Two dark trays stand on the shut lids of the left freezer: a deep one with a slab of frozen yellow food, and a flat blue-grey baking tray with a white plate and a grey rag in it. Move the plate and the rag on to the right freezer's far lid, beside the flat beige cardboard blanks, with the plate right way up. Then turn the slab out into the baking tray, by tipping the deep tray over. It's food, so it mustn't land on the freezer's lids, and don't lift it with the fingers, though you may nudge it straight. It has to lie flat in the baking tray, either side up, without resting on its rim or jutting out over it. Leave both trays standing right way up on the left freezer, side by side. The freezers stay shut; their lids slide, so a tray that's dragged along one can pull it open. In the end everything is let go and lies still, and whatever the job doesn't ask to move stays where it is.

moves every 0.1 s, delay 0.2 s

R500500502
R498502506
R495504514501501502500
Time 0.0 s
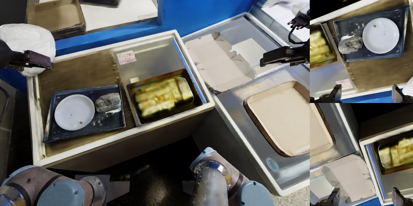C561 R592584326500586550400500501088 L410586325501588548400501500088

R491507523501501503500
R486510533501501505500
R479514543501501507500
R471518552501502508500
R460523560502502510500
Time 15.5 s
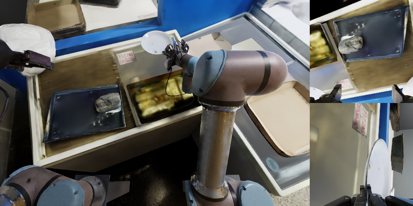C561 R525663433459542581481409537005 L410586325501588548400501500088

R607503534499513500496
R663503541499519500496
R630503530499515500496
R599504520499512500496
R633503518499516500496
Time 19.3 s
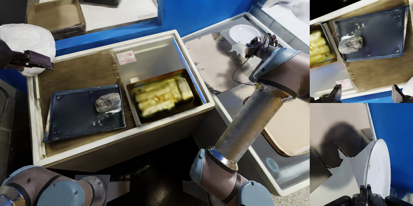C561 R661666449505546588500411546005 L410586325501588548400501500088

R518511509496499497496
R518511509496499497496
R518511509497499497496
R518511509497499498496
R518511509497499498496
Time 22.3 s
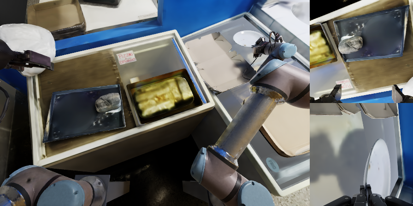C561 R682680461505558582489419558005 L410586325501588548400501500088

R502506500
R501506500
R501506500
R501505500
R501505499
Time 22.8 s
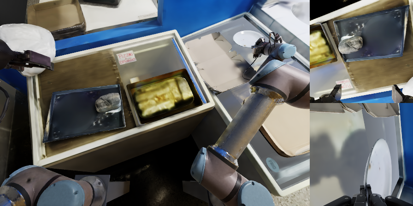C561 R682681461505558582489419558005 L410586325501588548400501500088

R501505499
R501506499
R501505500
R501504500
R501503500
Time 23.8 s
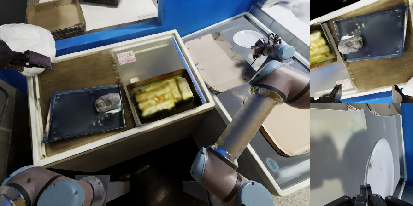C561 R682682461506557582489419558009 L410586325501588548400501500088

hold
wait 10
R500498498499500500500 L500498500
R500498496497500500500 L500496500
R500496491495500500500 L500493500
R500494487493501500500 L500490500
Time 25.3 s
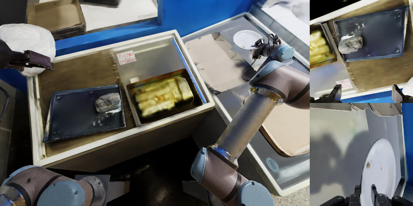C561 R682683460505558581489419558022 L410586325501588548400501500088

R500493483492501500500 L500488500
R500493481491501500500 L500486500
R500492481491501500500 L500485500
R499490481491501499500 L500485500
R498487483493501499507 L500485500
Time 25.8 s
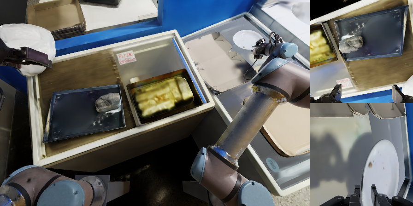C561 R682681456506564577489424564022 L410582325501588548400501500088

R496483485495501500507 L500486500
R496485489497501500507 L500488500
R493484490498500500515 L500488500
R491483491499500500512 L500488500
R492486492500500500508 L500490500
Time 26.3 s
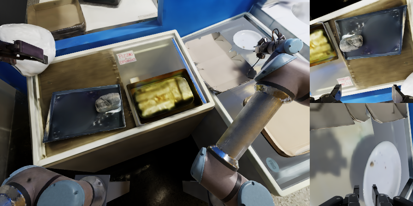C561 R681678452507568573489428568029 L410578325501588548400501500088

R489486492500500500517 L500490500
R487486492500500500514 L500489500
R487487493500500500509 L500491500
R486487492500500500518 L500490500
R485486492500500500515 L500489500
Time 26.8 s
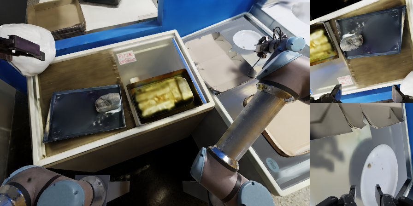C561 R678673449506568573490428569043 L410575325501588548400501500088

R486488493500500500510 L500490500
R485487492500500500519 L500490500
R484487492500500499515 L500489500
R486488493500500499510 L500491500
R485487492500500499519 L500490500
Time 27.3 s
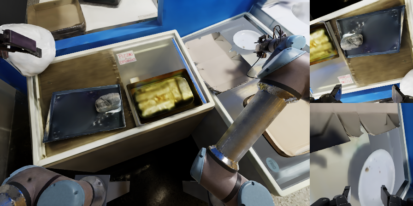C561 R675670447506568573490428569055 L410572325501588548400501500088

R485487492500500500514 L500489501
R487488493500500500509 L500490501
R486488492500500500519 L500489500
R485487491500500500515 L500489500
R486488492500500500510 L500491500
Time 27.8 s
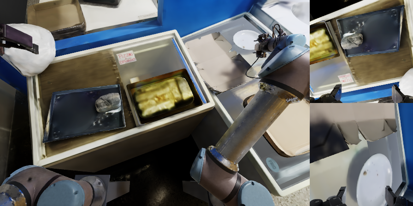C561 R671667445507569573489428569074 L410569325501588548400501500088

R487489493500500500514 L500491500
R488490494500500500510 L500492500
R491492496 L500494500
R493494497500500500505 L500496500
R496496498 L500498500
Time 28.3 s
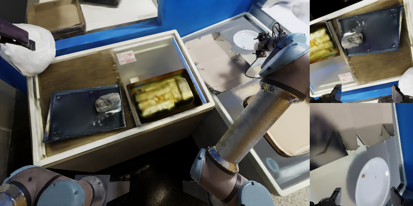C561 R667664442506569573489428569086 L410566325501588548400501500088

R497498499
R498498500
hold
hold
hold
hold
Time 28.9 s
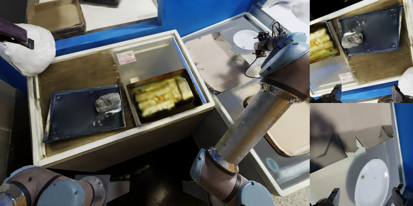C561 R666663442506569573489428569088 L410566325501588548400501500088

hold
R494501502
R475503508498499502500
R444506517495498505500
R406510526492497508500
R365513531488496511500
R385510526489497509500
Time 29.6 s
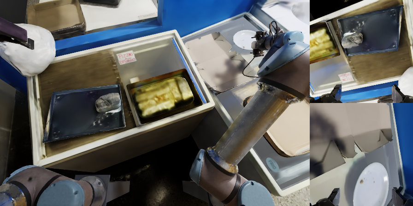C561 R658664444504570571490430570088 L410566325501588548400501500088

R355512524486496510500
R390509515489497507500
R354512511486496508500
R387509506489497506500
R345511498484496507500
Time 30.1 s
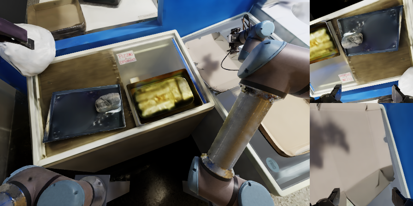C561 R619667452494579562494438578088 L410566325501588548400501500088

R379508496488497505500
R337510483483496505500
R373508484487497503500
R333509466482496502500
R371507471486497501500
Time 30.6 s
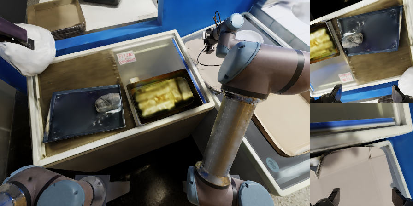C561 R577670450487586549494450587088 L410566325501588548400501500088

R334507449482496499500
R372505457486497499500
R405503466490498499500
R377503445487497497500
R406502456490497497500
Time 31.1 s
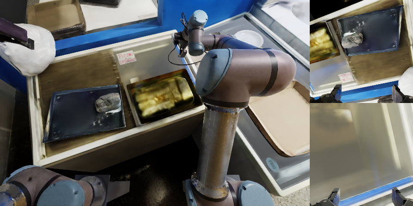C561 R531673438486593533491466593088 L410566325501588548400501500088

R365502425486496494500
R394501438489497495500
R366500409487496492500
R399500428490497493500
R380498402488495490500
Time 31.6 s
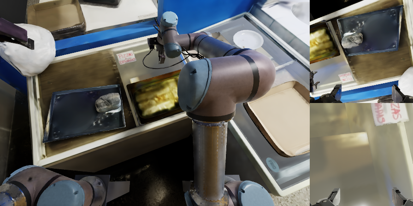C561 R497673419490597521486478597088 L410566325501588548400501500088

R410498423491496492500
R397496399491495489500
R423496421493496491500
R414494401493496489500
R413492388494495487500
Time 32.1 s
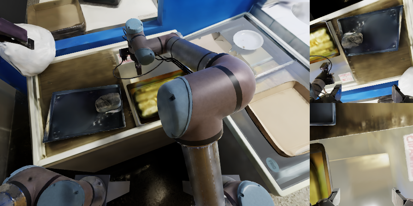C561 R469673395497599511481489598088 L410566325501588548400501500088

R431493408495496490500
R433491402496495489500
R442491407497495489500
R450491413498496490500
R462493430499497492500
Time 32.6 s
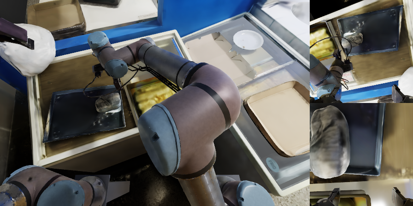C561 R446671366508599506476496597088 L410566325501588548400501500088

R476495452499498494500
R486497472500499496500
R493498486
R497499494
R498499498
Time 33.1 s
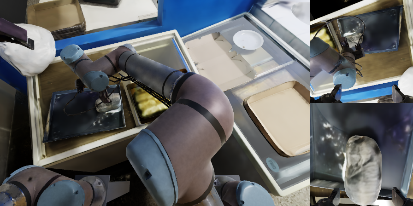C561 R437669349516599505473499596088 L410566325501588548400501500088

hold
hold
hold
hold
hold
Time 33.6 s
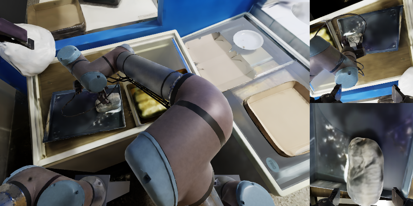C561 R437668348516599506473499596088 L410566325501588548400501500088

R501502500
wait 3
R500502500500500499500
R499504500501500497500
R498507501502500492500
R496510501503501489500
R494513500503501487500
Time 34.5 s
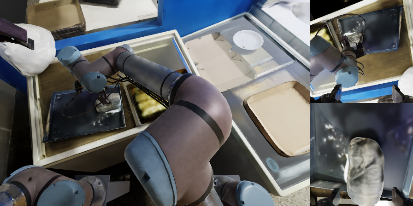C561 R437670348518598506473499596088 L410566325501588548400501500088

R494515500504501487500
R494516499503500488500
R494517499503500490500
R495517498503500491500
R495518498503500491500
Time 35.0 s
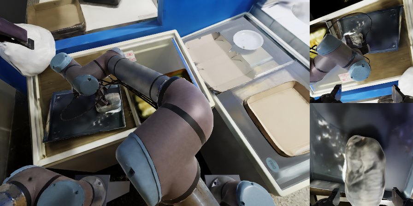C561 R436674349530595508474500596088 L410566325501588548400501500088

R495518498503500492500
R495518498502500492500
R494518499502500492500
R494518499502500492500
R494518499502500492500
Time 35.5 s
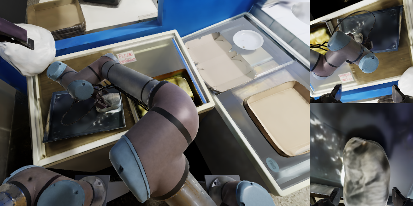C561 R434680348539591511474500596088 L410566325501588548400501500088

R495518498502500492500
R495515498502500493500
R496513498502500494500
R497508499502500496500
R498505499
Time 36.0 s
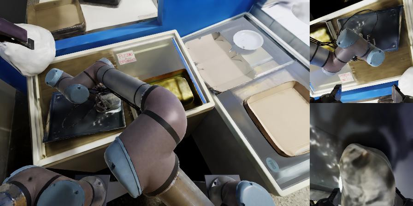C561 R433685348545588512474500596088 L410566325501588548400501500088

R498502500501500499460
R499500500500500499460
R499499500500500500460
R499499499
R499500499500500500460
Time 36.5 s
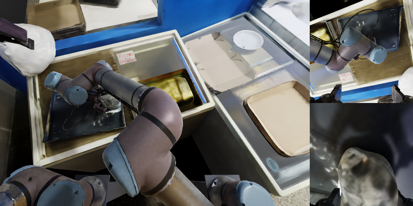C561 R433687348547587513474499596082 L410566325501588548400501500088

R499500499500500500460
R499500499500500500460
R499500499500500500460
hold
hold
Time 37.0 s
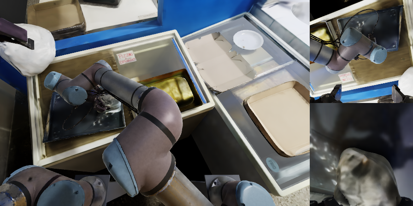C561 R433686348547587513474499596078 L410566325501588548400501500088

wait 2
R500499500
R500497500
R500492500
R501487500
R500482501
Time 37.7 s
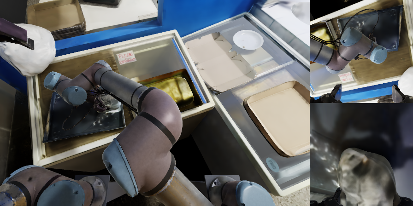C561 R432686347547587513474500596078 L410566325501588548400501500088

R500477501
R500478502
R501477502
R502476502
R502479502
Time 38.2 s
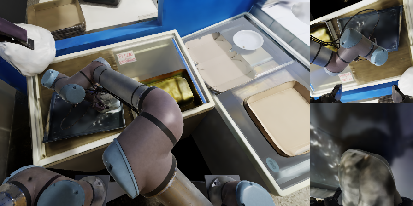C561 R433682347547587513474500596077 L410566325501588548400501500088

R505478503500500500460
R507478504500500500460
R507481505500500500460
R510481505501500500460
R512480506501500500460
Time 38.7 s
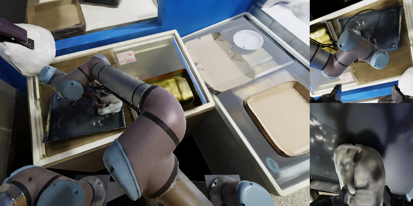C561 R434676348547587513474500596057 L410566325501588548400501500088

R511483506501500500460
R513483506500500500460
R514482506500500500460
R512484506500500500463
R513482506500500500477
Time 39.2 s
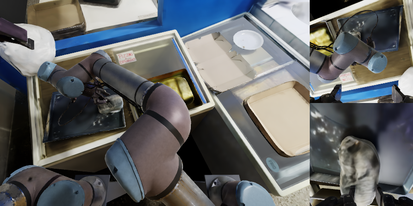C561 R436672349547587513474500596023 L410566325501588548400501500088

R514481506501500500488
R512484505501500500492
R513483506
R514482506
R512484506
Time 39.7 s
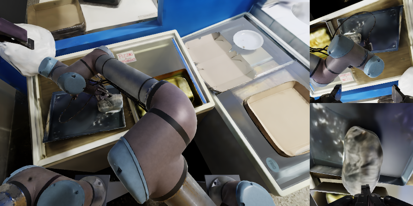C561 R440668350548587513474500596001 L410566325501588548400501500088

R513482506
R514482506
R512484506
R514483506
R514482506
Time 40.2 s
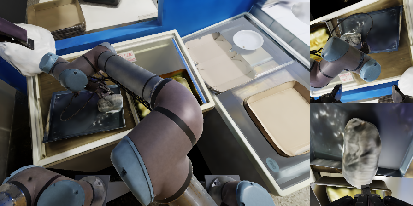C561 R443664351548587513474500596001 L410566325501588548400501500088

R513484505
R513483505
R513483505
R511485505
R510487505
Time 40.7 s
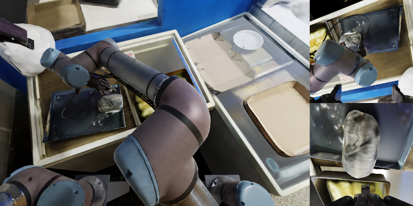C561 R447659352548587513474500596001 L410566325501588548400501500088

R507490504
R505493503
R504495502
R503496502
R502497501
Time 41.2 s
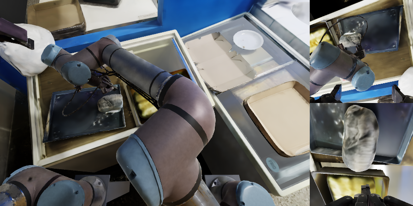C561 R448657353548587513474500596001 L410566325501588548400501500088

R502497501
R501498501
hold
hold
hold
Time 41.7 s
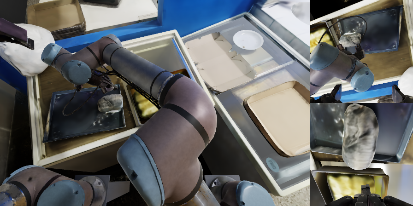C561 R449657353548587514474499596001 L410566325501588548400501500088

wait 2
R497502499500500501540
R496503498500500501540
R492506496500501501540
R489509495500501501540
R486512493500502500540
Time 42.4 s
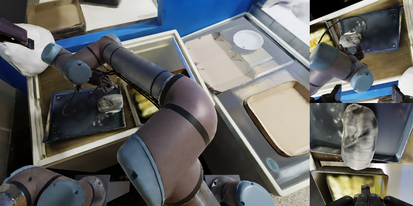C561 R449657354547587514474499596008 L410566325501588548400501500088

R484514493500502500540
R484514492501502500540
R483515492501502500540
R483515491501502500540
R483515491501502501534
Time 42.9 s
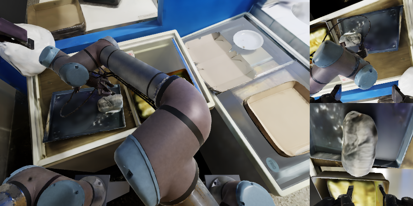C561 R444660352547587514476498597061 L410566325501588548400501500088

R483515491500503501520
R483514491500503501510
R483514492500503501506
R483514492
R483515492501502500500
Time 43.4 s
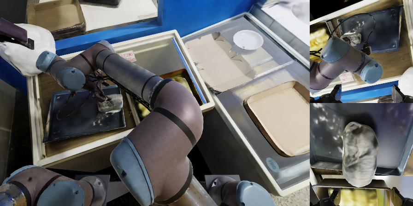C561 R440663350546588513478497598088 L410566325501588548400501500088

R483515491
R483515491501502500500
R484515491
R484515491501503500500
R484515491
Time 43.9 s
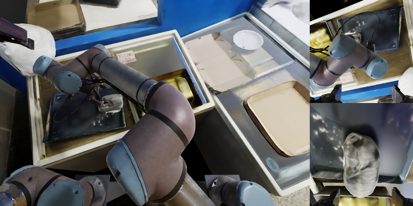C561 R435667348546588513480496598088 L410566325501588548400501500088

R485515492
R486515493500502500500
R492516495
R497517496
R502518498
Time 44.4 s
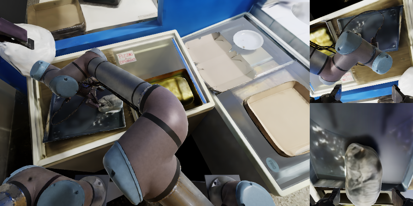C561 R431671346546588513483495598088 L410566325501588548400501500088

R505520499
R507521500
R508520501
R509519502
R509517502
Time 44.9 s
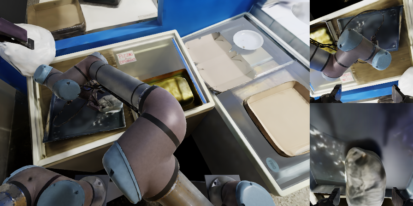C561 R432676346546588512483495598088 L410566325501588548400501500088

R507514502
R507512502
R506511501
R506510501
R505508501
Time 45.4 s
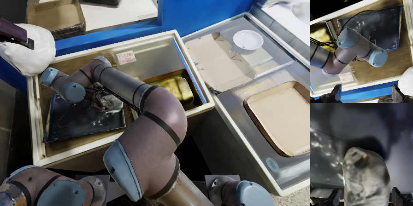C561 R434681346546588512483495598088 L410566325501588548400501500088

R505508501
R504507501
R504507501
R504507501
R504506501
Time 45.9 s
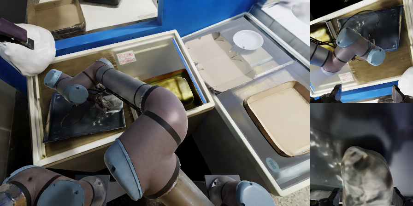C561 R435683346546588512483495598088 L410566325501588548400501500088

R503506501
R503505501
R503505501
R503505500
R503504500
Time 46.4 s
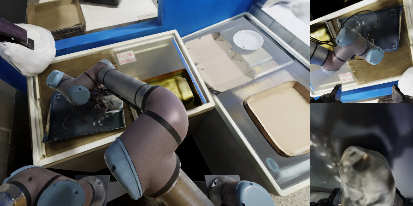C561 R436685347546588512483495598088 L410566325501588548400501500088

R503504500
R502503500
R502503501
R502503501
R502503501
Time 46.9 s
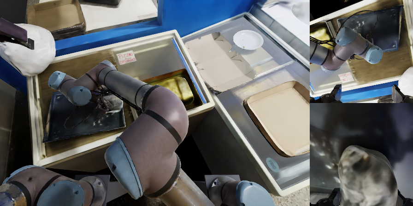C561 R437686347546588512483495598088 L410566325501588548400501500088

R502504500
R502504500
R502504500
R502504500
R502503500
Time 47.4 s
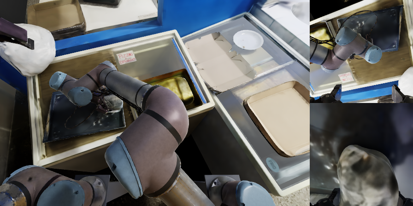C561 R437687347546588512483495598088 L410566325501588548400501500088

R502502500
R501501500500500500461
R501501500500500500461
R500500500500500500461
hold
